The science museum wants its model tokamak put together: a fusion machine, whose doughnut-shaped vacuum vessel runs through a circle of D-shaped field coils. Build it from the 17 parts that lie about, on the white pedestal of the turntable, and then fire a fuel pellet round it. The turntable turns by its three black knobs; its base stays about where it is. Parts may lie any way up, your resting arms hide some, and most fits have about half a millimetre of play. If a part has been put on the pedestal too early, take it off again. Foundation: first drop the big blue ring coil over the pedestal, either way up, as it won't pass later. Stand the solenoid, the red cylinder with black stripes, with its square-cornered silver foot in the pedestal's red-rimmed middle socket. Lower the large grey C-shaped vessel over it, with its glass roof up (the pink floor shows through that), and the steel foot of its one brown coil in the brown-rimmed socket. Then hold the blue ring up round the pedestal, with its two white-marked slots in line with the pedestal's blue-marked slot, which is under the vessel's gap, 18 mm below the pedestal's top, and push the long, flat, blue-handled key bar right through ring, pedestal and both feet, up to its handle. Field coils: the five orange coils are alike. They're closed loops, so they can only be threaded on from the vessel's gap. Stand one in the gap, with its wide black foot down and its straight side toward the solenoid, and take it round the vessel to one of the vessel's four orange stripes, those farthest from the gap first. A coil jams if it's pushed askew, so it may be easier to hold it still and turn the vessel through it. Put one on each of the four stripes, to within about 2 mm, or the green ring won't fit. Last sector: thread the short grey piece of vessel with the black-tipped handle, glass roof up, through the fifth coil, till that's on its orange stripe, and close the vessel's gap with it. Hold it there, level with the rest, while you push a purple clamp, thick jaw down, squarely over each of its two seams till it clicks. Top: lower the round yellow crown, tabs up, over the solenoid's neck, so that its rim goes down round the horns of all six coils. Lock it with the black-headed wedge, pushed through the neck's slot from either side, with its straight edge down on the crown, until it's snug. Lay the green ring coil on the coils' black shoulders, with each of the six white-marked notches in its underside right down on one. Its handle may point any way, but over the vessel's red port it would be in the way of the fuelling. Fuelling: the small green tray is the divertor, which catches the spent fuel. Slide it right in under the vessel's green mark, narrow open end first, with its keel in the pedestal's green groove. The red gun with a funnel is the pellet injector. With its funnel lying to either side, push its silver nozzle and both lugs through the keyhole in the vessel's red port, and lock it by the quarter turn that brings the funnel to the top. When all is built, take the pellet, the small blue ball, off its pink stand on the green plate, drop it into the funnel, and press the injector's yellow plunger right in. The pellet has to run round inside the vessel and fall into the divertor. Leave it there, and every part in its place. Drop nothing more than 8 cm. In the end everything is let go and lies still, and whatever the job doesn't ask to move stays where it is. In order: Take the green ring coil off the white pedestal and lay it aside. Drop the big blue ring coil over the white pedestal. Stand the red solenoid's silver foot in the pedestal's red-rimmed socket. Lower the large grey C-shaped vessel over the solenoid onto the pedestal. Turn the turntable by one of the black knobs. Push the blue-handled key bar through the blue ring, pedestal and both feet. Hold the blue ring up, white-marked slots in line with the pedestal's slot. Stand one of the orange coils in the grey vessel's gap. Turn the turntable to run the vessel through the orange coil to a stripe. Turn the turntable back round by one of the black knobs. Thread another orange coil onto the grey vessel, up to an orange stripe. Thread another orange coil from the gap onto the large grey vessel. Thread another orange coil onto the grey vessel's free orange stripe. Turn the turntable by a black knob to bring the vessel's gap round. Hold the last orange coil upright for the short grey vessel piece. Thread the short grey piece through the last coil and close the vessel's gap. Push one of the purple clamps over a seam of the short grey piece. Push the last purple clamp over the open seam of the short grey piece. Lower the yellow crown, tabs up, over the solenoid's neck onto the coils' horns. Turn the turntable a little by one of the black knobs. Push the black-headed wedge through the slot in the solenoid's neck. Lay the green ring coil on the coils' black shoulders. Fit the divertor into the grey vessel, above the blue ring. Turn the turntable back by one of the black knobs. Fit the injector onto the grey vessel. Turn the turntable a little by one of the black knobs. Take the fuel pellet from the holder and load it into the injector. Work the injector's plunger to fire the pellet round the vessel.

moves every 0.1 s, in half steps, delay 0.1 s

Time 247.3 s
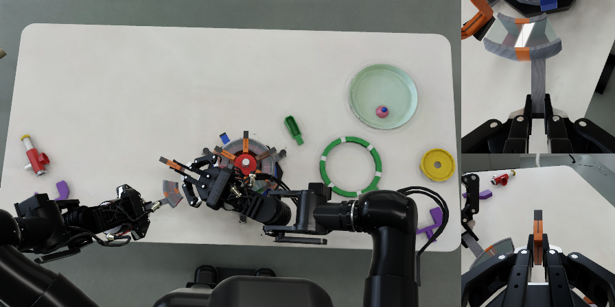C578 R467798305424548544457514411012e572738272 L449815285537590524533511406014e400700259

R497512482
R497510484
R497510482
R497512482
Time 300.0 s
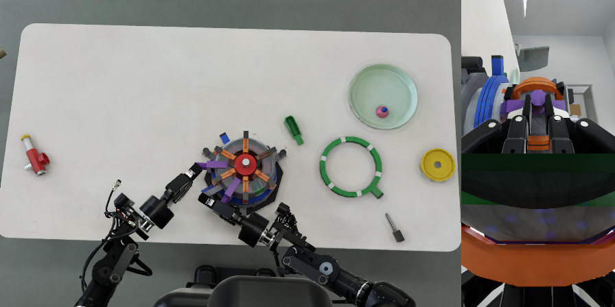C578 R480808290415501553499400500022e581778226 L480807309567499574499400501017e417776213

L514498499e514506495
L514498499
L512498499
L508498498
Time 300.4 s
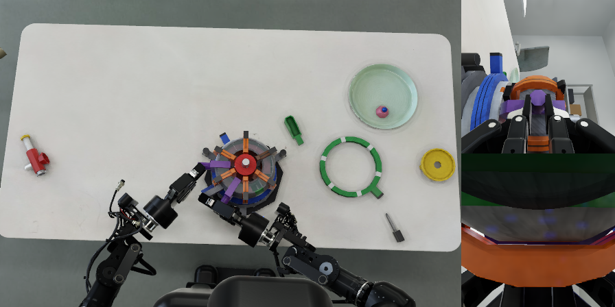C578 R480808290415501553499400500022e581778226 L482807309567499574499400500017e419777213

L506498498
L506498498
L506498498
L506498498
L506498498
L506498498
L506498498
L504500498
L504500496500500500490
L502500496
hold
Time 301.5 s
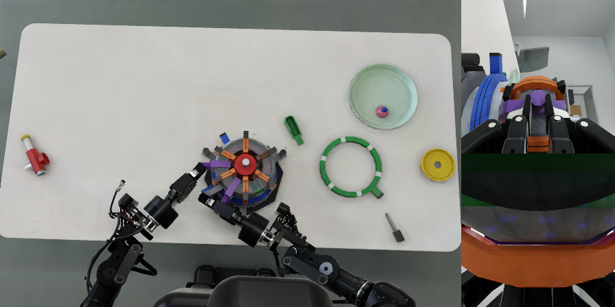C578 R480808290415501553499400500022e581778226 L482807309566499575499400500017e419777212

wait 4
L500500498
hold
R500500502500500502514 L500500500500500500514
R500500502500500502514 L500500500500498500509
R500500500500500500511 L500500500498498500506
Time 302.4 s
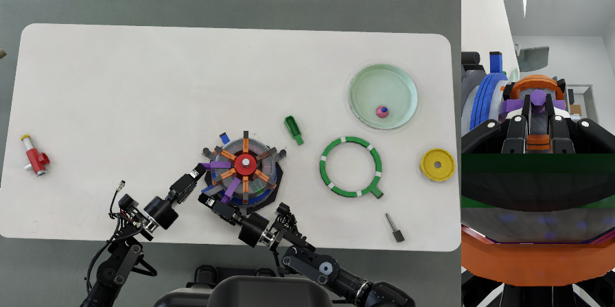C578 R480808290415501552499400500032e580778226 L482807308567499574498400500025e419777212

L494504502
L494502504
R502502502 L494502504
L496502502
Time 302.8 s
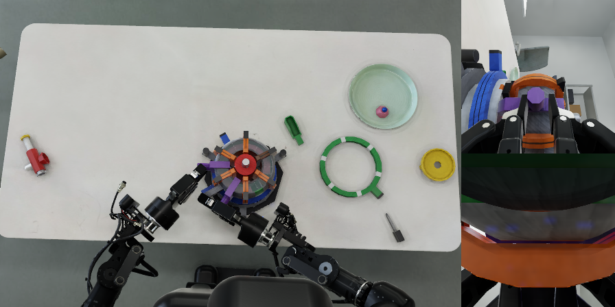C578 R480808290415501552499400500034e581778226 L482807308567500575498400501025e419777211

R516500491 L487500489
R531500482 L477500475
R539502476 L470502467
R537502474 L470502465
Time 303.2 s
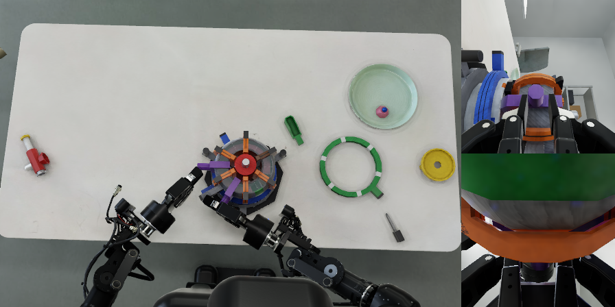C578 R485808288415500553500400500034e585777224 L478807305566500575498400501025e417776209

R538500468 L483502479
R542500464 L496502492
R552502463500498496500
R562504465502496492500
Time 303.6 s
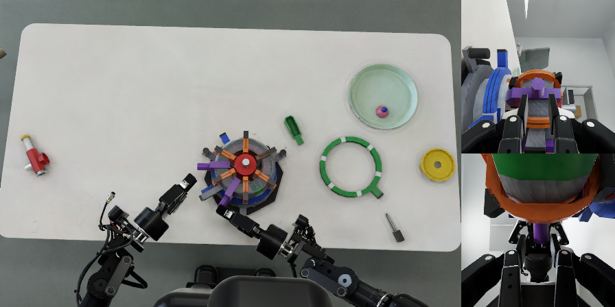C578 R493807281415501552499400500034e593774219 L476808302566500575499400501025e415774207

R565504469502494490500
R567514483501490484500e547468482
R568524495505488478500e544466492 Le512504495
R566524507505490478500 Le512504493
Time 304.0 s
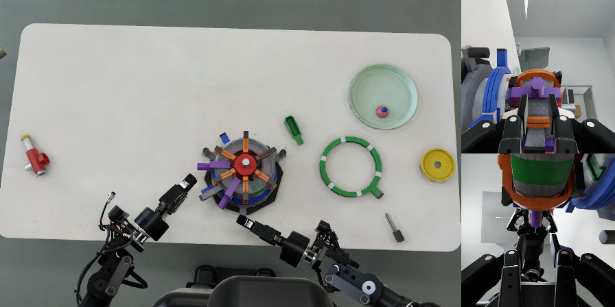C578 R507810277412509547488401497034e602767217 L476807302566500575499400501025e416774206

R562524507503488476500
R567522513505488474500
R563522513505490476500
R563520515505492478486
